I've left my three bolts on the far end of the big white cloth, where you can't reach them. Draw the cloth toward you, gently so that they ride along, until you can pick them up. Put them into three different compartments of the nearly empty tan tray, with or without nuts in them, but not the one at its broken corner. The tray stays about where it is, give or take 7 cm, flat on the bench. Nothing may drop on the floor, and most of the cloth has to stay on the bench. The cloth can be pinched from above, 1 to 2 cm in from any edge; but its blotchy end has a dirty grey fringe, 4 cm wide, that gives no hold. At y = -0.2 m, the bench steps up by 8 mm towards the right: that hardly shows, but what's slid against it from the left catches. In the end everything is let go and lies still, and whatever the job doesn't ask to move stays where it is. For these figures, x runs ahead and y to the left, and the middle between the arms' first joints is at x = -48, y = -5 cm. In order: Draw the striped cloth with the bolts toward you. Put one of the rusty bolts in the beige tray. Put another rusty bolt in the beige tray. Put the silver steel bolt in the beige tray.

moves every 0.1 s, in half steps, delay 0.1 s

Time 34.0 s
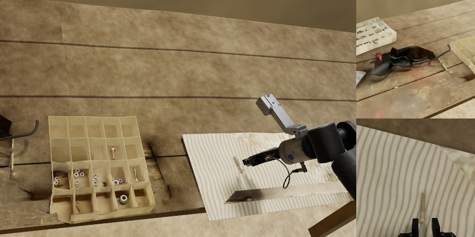C548 R614698395483593532588500548017e653623300 L429656291508557582599501489071e463662181

R488542516
R490542510497504499500
R496534505
R497528502e489498509
R500514500e497492504
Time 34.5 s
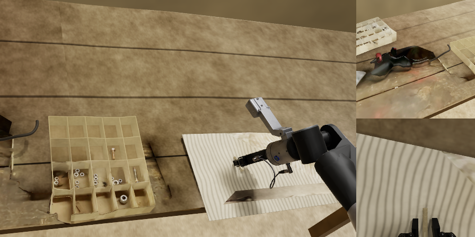C548 R611707398483593532589501545017e648626303 L429656291508557582599501489071e463662181

R503502501
hold
hold
hold
R500502500500500500484
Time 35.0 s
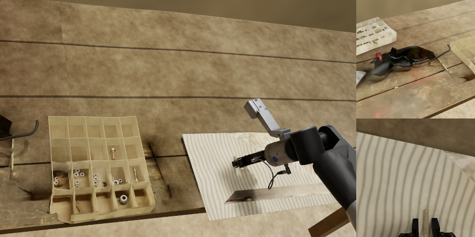C548 R611707398484593532589500545016e648625304 L429656291508557582599501489071e463662181

R498502501500500500484
R497502502500500500491
R498502501500500500491
R497502499500500500491
hold
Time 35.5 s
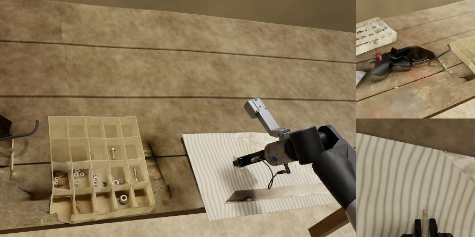C548 R612707398484593532589500545010e648625304 L429656291508557582599501489071e463662181

R498482497
R499464494
R482436492501504502491
R462422489503506501491
R413444492503506501491
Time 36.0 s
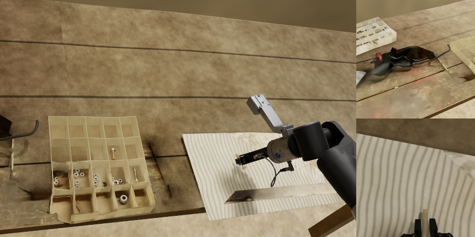C548 R608698396486594532591500542010e647624304 L429656291508557582599501489071e463662181

R379472492501506502491
R355498487499504503491
R358504488501506502491e427508534
R359506490501508502491e419502532
R365502493501508497491
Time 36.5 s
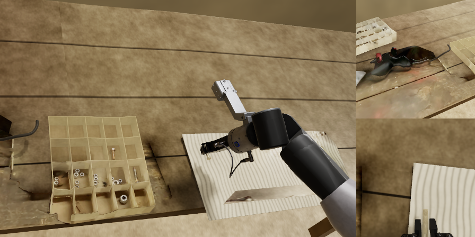C548 R580695394487593533594500535010e637626309 L429656291508557582599501489071e463662181

R363500492500506500491
R360500492501506502491
R373500494501508502491
R383500492500506500491
R413498496
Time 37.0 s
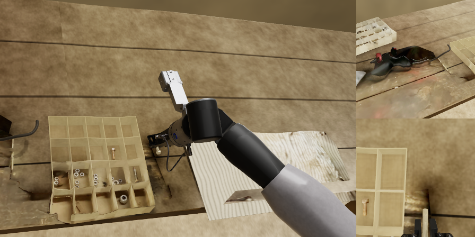C548 R546697392491593534596500528010e611628313 L429656291508557582599501489071e463662181

R435496498501502502491
R469496502
R488496500
R501496502
R501496502
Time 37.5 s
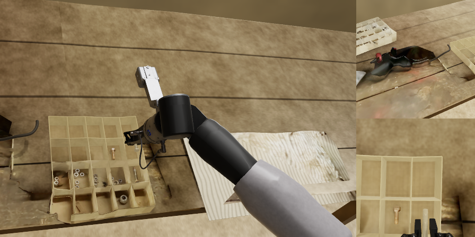C548 R537697391490593535596500527010e601627313 L429656291508557582599501489071e463662181

R502496503
R502496503
hold
hold
hold
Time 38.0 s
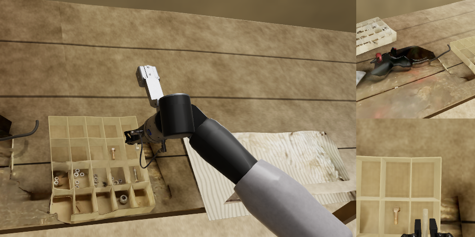C548 R537696392490593535596500527010e601628313 L429656291508557582599501489071e463662181

hold
R500510500500502500491
R500520500
R499532498
R500540496
R500536496
R500530496
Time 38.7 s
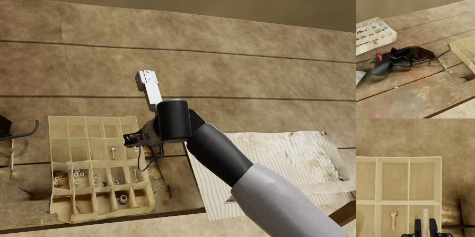C548 R538702392490593535597500526010e600629313 L429656291508557582599501489071e463662181

R499518498
R499510498
R499504498
R498504497
R498504497
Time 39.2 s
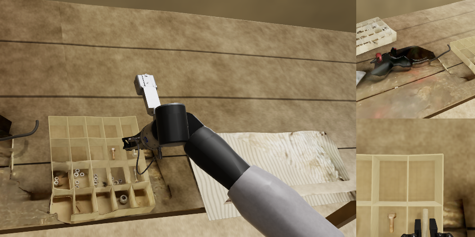C548 R537704392490593535597500526010e599630312 L429656291508557582599501489071e463662181

R499504498
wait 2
R499500498500502500514
R499498498500502500506
R498480497
R500464496
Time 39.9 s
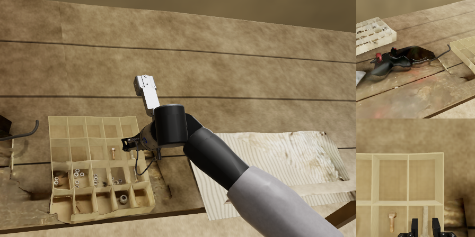C548 R537704391491593535597500525017e601630312 L429656291508557582599501489071e463662181

R506434485508500502500
R512416473514500504500
R520420438523498508500
R527430409533500509500
R530450394529498507500
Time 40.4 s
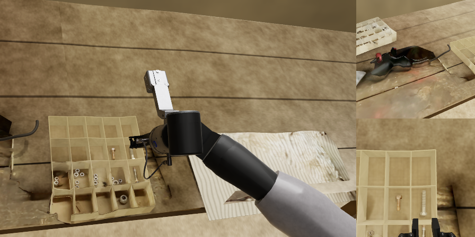C548 R540686380488586550597500524016e618629312 L429656291508557582599501489071e463662181

R527460400524496505500
R522470428519498505500
R517478445514500504500
R511492471505502502500e520482498
R503498489e508480502
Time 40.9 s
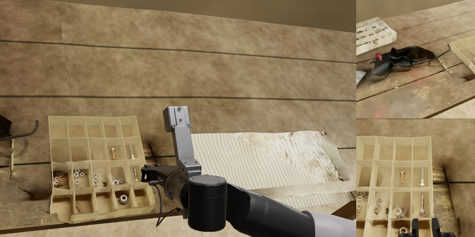C548 R544680363483577561597501525016e634631309 L429656291508557582599501489071e463662181

R505494504
R504496503
R505500502
R505500502
hold
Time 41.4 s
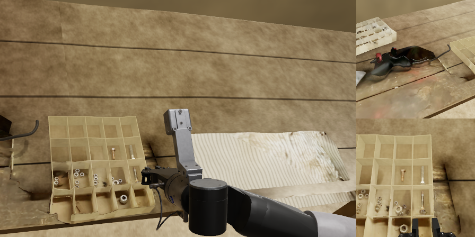C548 R545679363484577562597500525016e634629309 L429656291508557582599501489071e463662181

hold
hold
hold
hold
hold
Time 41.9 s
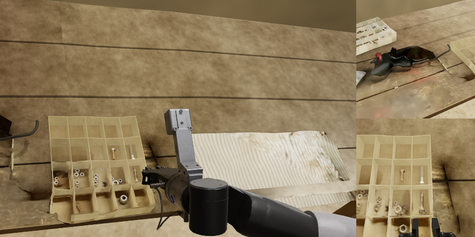C548 R545679363484577562597500525016e634629309 L429656291508557582599501489071e463662181

hold
hold
hold
hold
hold
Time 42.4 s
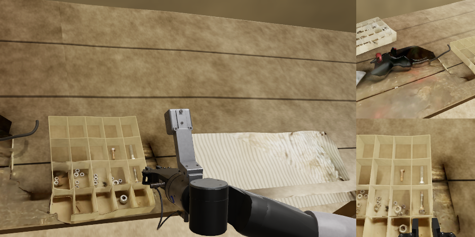C548 R545679363484577562597500525016e634629309 L429656291508557582599501489071e463662181

hold
hold
hold
hold
hold
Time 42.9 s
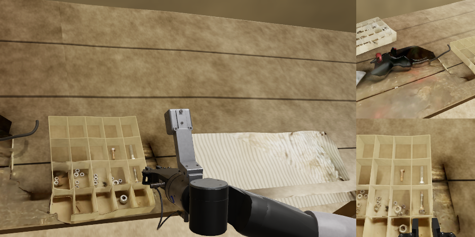C548 R545679363484577562597500525016e634629309 L429656291508557582599501489071e463662181

done
